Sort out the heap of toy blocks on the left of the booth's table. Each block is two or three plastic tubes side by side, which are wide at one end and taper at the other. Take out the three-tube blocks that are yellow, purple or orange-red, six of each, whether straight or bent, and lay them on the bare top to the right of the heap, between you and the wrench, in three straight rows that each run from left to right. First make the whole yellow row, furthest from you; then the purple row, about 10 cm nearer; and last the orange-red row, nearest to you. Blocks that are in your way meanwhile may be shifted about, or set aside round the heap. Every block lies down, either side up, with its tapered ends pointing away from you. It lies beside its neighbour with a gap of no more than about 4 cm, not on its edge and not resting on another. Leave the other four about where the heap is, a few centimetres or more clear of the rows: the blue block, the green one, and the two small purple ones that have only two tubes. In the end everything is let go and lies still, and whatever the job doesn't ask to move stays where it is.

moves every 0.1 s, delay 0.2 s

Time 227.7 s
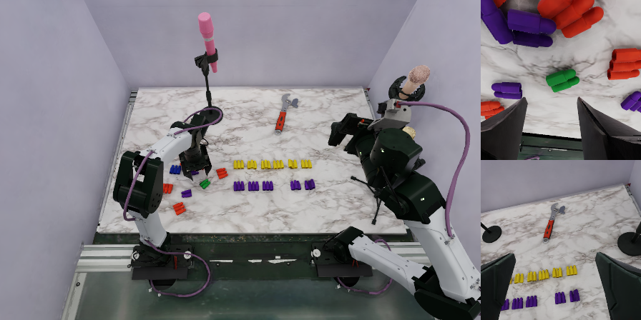C560 R572636358504515599598518494087 L460724367497600508597501523051

L499484511506531495500
L500484512507531494500
L500483513508531494500
L500483514508531494500
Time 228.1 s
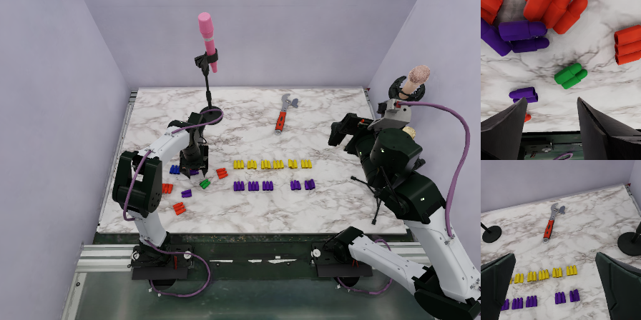C560 R572636358504515599598518494087 L459724367502600508600498496051

L501483515509531494500
L501483516510531494500
L501483516510531493500
L501483516511531493500
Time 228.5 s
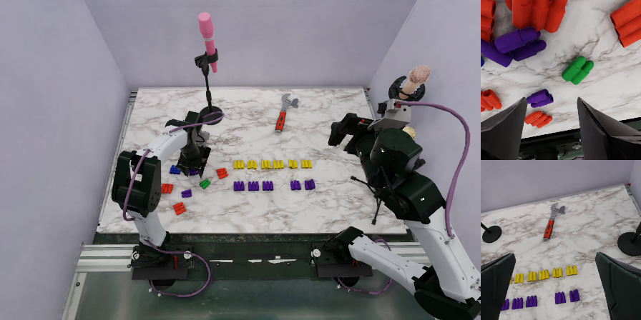C560 R572636358504515599598518494087 L457723367508599507595495469051

L501483517512531493500
L502482517513531493500
L503482517513531493500
L503483517514531493500
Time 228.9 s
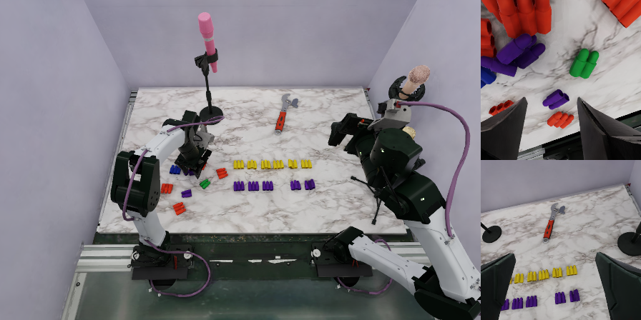C560 R572636358504515599598518494087 L455723368514599506583492445051

L502484517514531492500
L502485517514531492500
L502486516515531492500
L503488516515531493500
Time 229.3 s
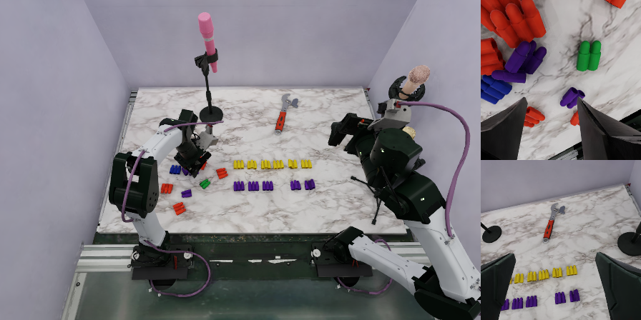C560 R572636358504515599598518494087 L454722371520598507565492424051

L503490514515531493500
L503492514515530493500
L503493513515530492500
L505495513515528492500
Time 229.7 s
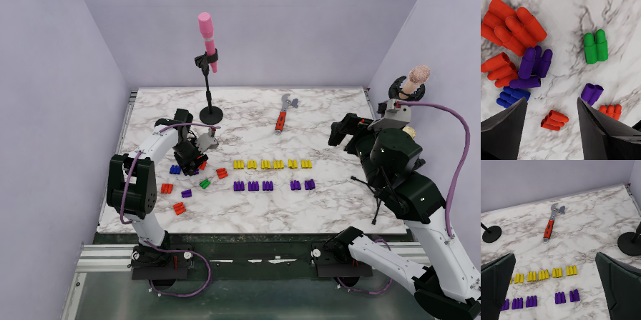C560 R572636358504515599598518494087 L452722372526596508542496409051

L507495513515527493500
L508495512514522493500
L509492511512516494500
L508490510510509494500
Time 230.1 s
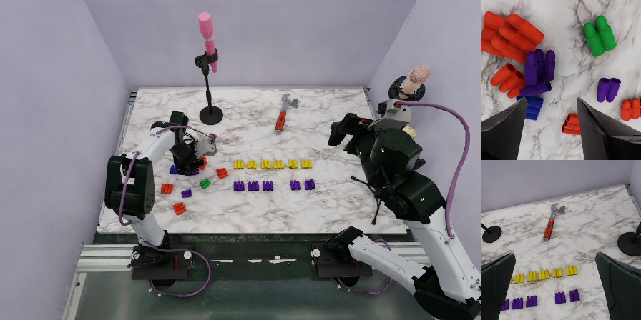C560 R572636358504515599598518494087 L451724373531595508519501402051

L508488510509505495500
L507488508508503495500
L507488507507502495500
L507489507506502495500
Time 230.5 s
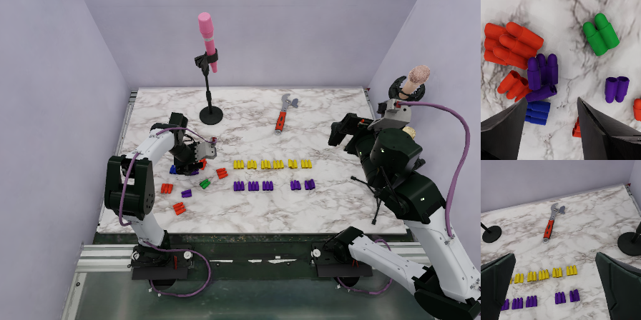C560 R572636358504515599598518494087 L452724374533594509513505401051

L506490506505502496500
L504494505503501497500
L502497503
L501499502
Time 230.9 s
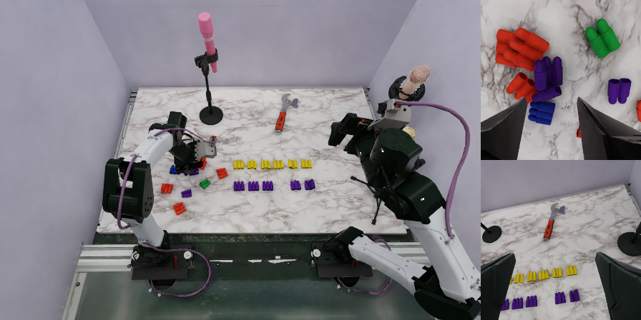C560 R572636358504515599598518494087 L453722375537592512511509401051

hold
hold
hold
L500507500
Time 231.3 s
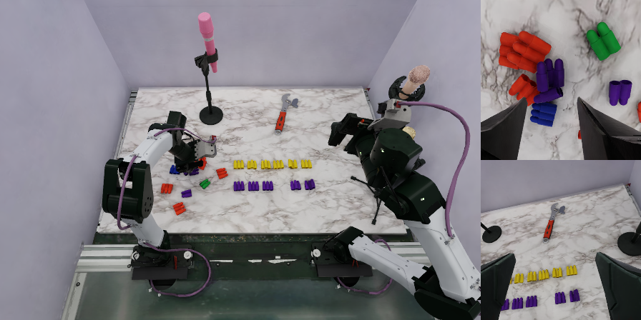C560 R572636358504515599598518494087 L453721376537592513511509401051

L501514500
L501518500
L501521498
L501517498
L500515498
L500514497
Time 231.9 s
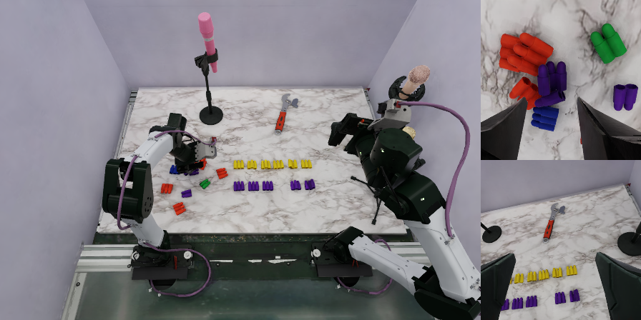C560 R572636358504515599598518494087 L454724377538591515511512401051

L500514495497500501500
L500513494496500501500
L500513494496500501500
L500514495496500501500
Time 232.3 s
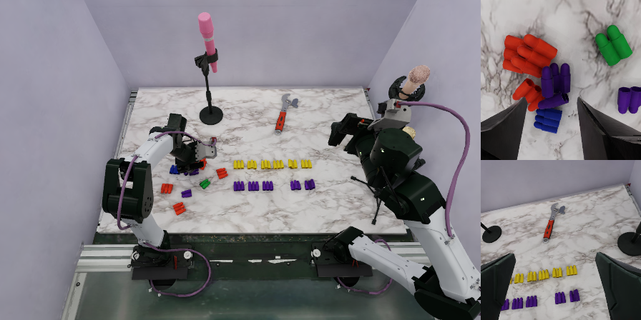C560 R572636358504515599598518494087 L454724377538591516511513401051

L500516495496500501500
L500519495496500501500
L500520496496500501500
L500520497497500501500
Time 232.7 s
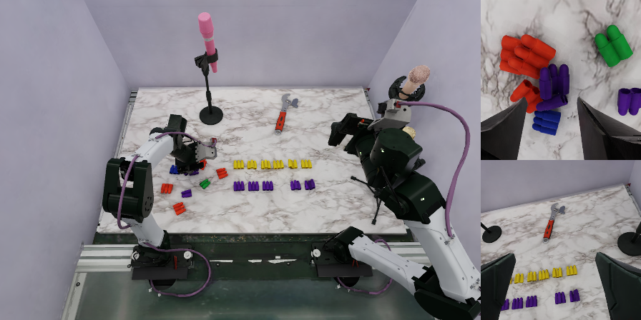C560 R572636358504515599598518494087 L454726377538591516511512401051

L500517498
L500516498
L500516498
L500516497
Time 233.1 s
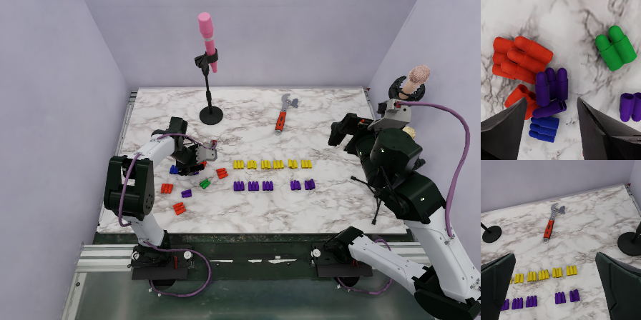C560 R572636358504515599598518494087 L454729377538591515511512401051

L500516496497500501500
L500515497497500501500
L500513497
L500512496497500501500
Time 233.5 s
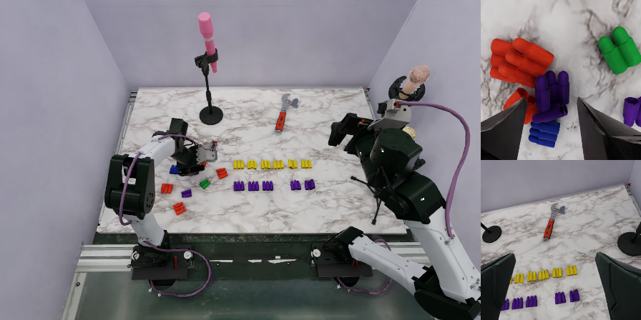C560 R572636358504515599598518494087 L454731377538591516511512401051

L500511495497500501500
L500510495497500501500
L500510495497500501500
L500508495497500501500
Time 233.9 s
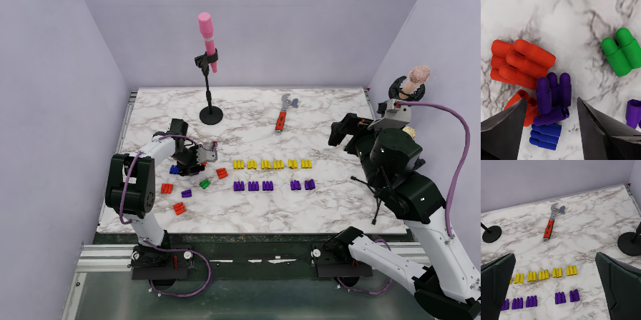C560 R572636358504515599598518494087 L454732378538591516511512401051

L500505497
L500502499
L500500499
hold
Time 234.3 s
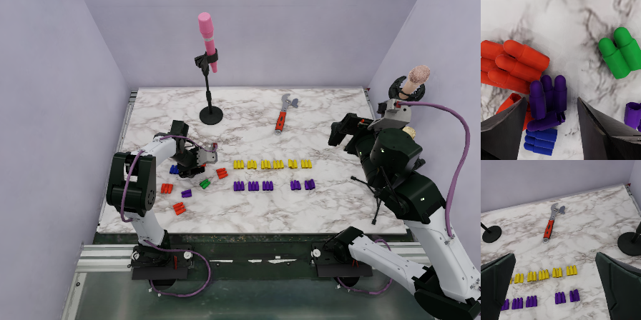C560 R572636358504515599598518494087 L454734377538592513511510401051

L501501500
L501502500
L500502500500500501468
L499501500500499501468
L499501500500499501477
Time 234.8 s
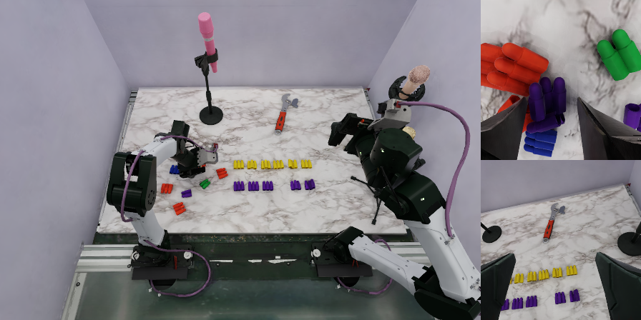C560 R572636358504515599598518494087 L454734377538592513511510401043

L498500500500499501486
L498500501500499501486
L498500501500499501486
L498496500
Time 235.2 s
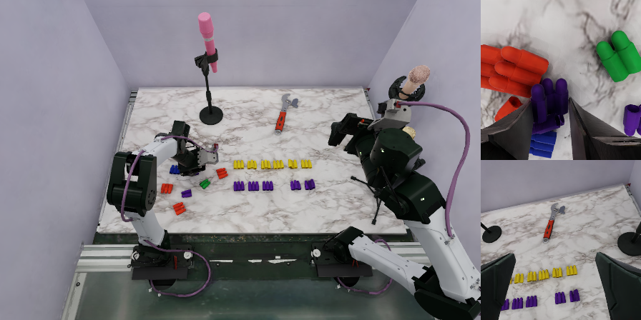C560 R572636358504515599598518494087 L454734376537592513511510401034

L499492500
L499483500
L499473500
L499460500
L499449502
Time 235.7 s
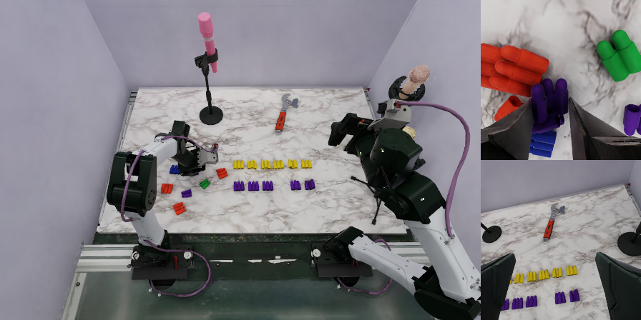C560 R572636358504515599598518494087 L454734376537592512511508401034

L500455502
L499466500
L499480496
L499486496
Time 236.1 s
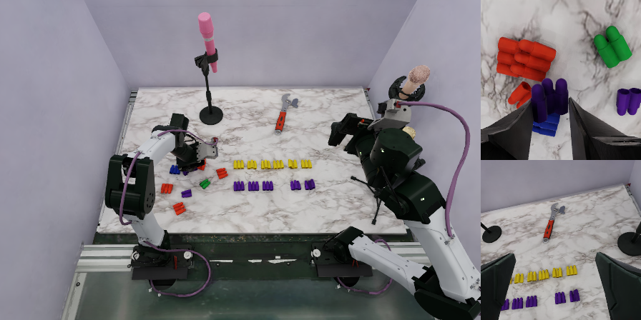C560 R572636358504515599598518494087 L454724378537592514511510401034

L499485499
L499485501
L500485502
L500487503503500499490
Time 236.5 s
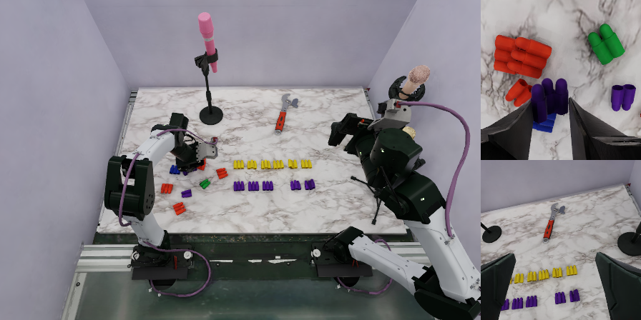C560 R572636358504515599598518494087 L454724376536593511511507401034

L500493502
hold
L499502500
L500503500
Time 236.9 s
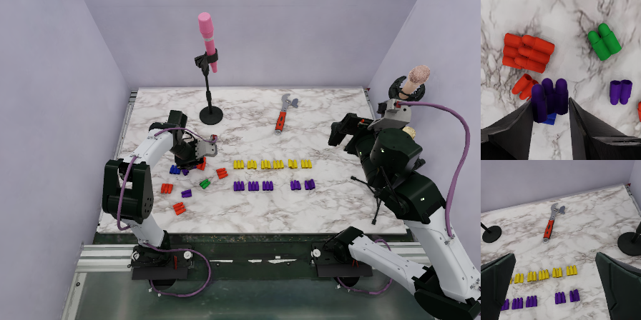C560 R572636358504515599598518494087 L454720376537592514511510401034

L500502500
L501502500
L500502501
L501502500
L501502500
L501502500
L500502500
L501502500
L501502500
L501502500
L500502500
L501502500
L501502500
L515502498498494500490
L530502495497488500490
L531502496497487500490
L536502495497483501490
L533502496497478502490
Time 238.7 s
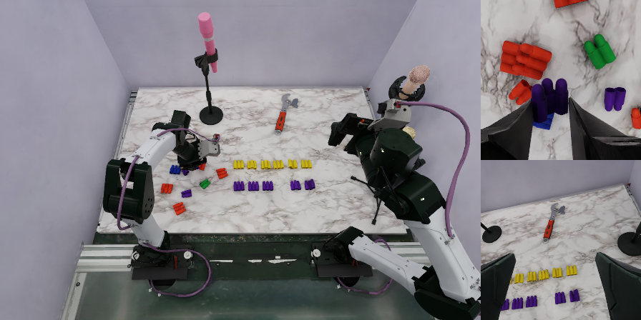C560 R572636358504515599598518494087 L462720374538592512516507402034

L527502498497478503490
L533502498497476503490
L534500500498474502490
L528497504500477502490
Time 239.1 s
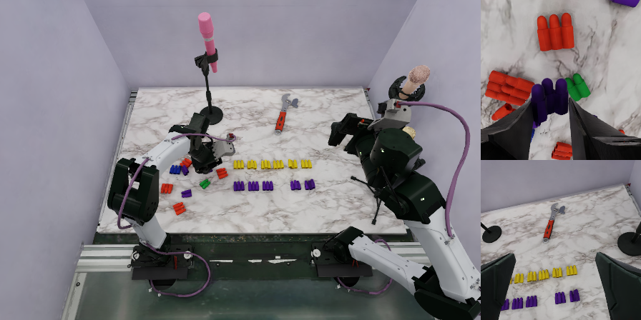C560 R572636358504515599598518494087 L471722371535593512529502404034

L532495505501475501490
L534495505500472501490
L528496506501477501490
L533497504501476501490
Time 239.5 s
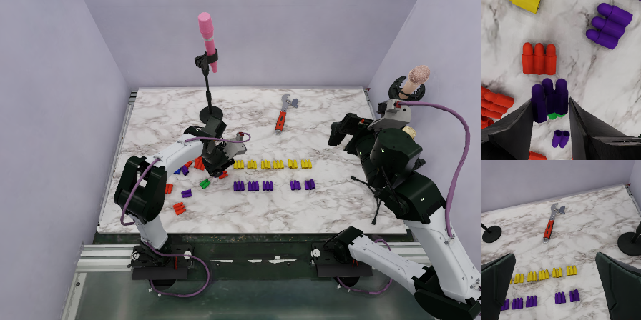C560 R572636358504515599598518494087 L481722369531594515547498412034

L534496504501473501490
L526495506502477501490
L532496504502476500490
L533496502502473500490
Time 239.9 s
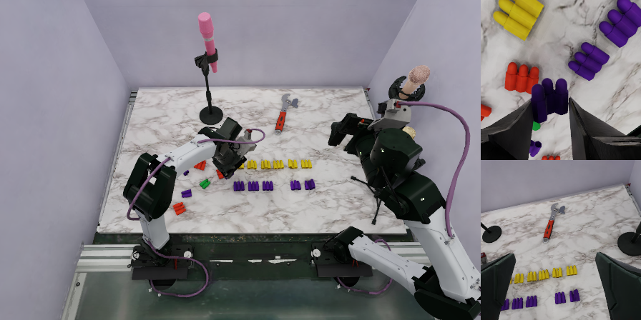C560 R572636358504515599598518494087 L493722368528594517562496421034

L526496505502477500490
L532496502502476500490
L533496501502474500490
L525496504502478501490
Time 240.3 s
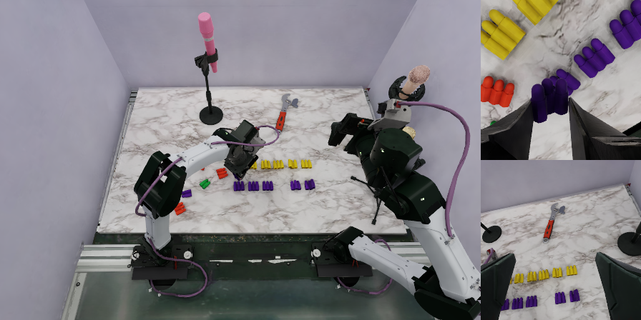C560 R572636358504515599598518494087 L503722366525595521576494436034

L530497500502477500490
L530497498501474501490
L523497501502477501490
L529497499502476501490
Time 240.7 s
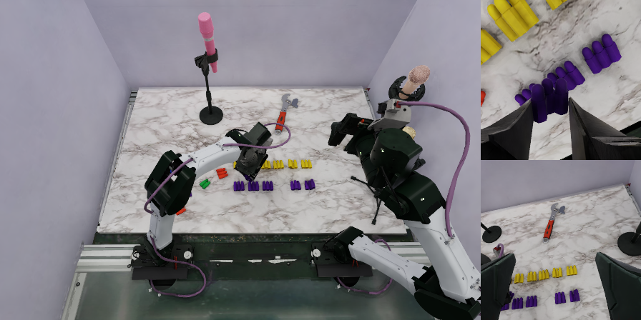C560 R572636358504515599598518494087 L512722365523595523586492449034

L530498497502475501490
L525497501503477501490
L529498499503477500490
L529499498503475501490
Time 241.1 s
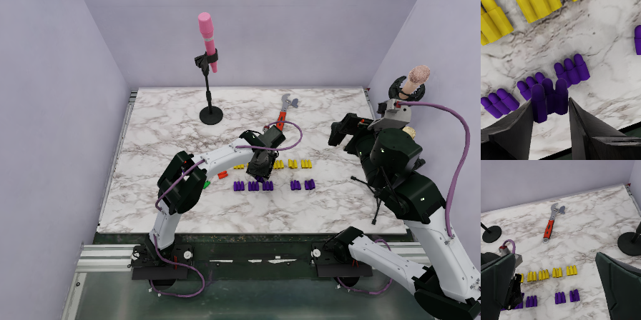C560 R572636358504515599598518494087 L524722364520594526593489465034

L525497501503477501490
L528500500504478501490
L524503498503479501490
L516502502504482502490
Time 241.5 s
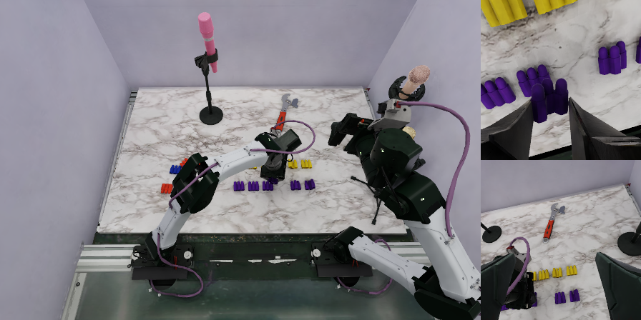C560 R572636358504515599598518494087 L534722362518594528597487481034

L513507502504484502490
L508510502504486503490
L506508505505488502490
L503510505505491502490
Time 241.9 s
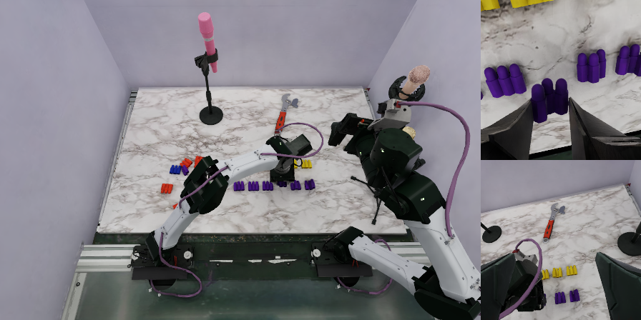C560 R572636358504515599598518494087 L541725360515595528599486494034

L500509506506494502490
L499507507506495502490
L498510507506496502490
L497513506506497503490
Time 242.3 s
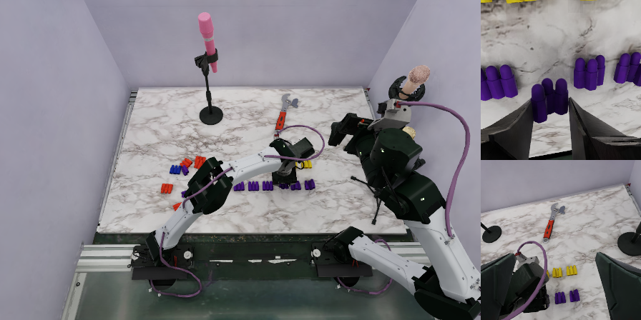C560 R572636358504515599598518494087 L542727360514595529599486499034

L497513506506497503490
L497512506506497503490
L498512506506497503490
L498512506505498503490
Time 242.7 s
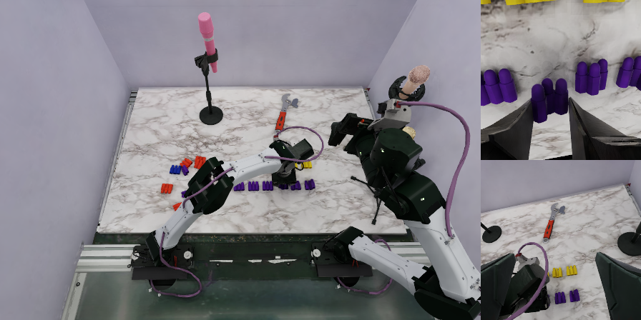C560 R572636358504515599598518494087 L542729360513595529599486500034

L498512506505498503490
L497510505505498503490
L497508505505498503490
L497506505505498503490
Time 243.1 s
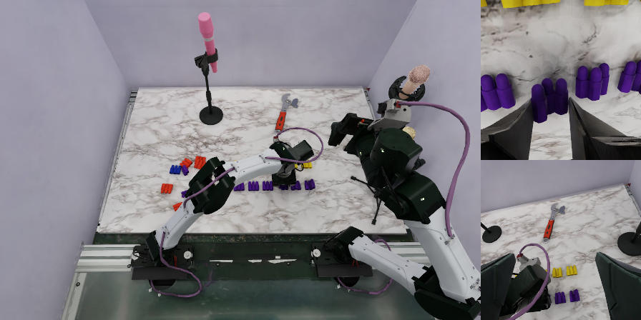C560 R572636358504515599598518494087 L542731360513595529599486500034

L497505505506498503490
L497505505505498503490
L497505505505498503490
L497504504505498502490
